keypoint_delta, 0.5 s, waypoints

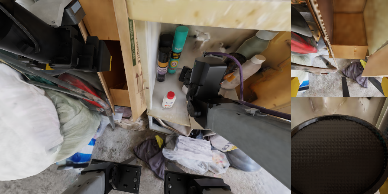R 213 312 282, 42 39 82, 89 0 -46, 84. L -158 152 182, 6 89 46, 99 -1 -11, 93. Camera 454, -5 87 49, 100 6 0

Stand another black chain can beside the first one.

R503491508516494490472494520 L500500500
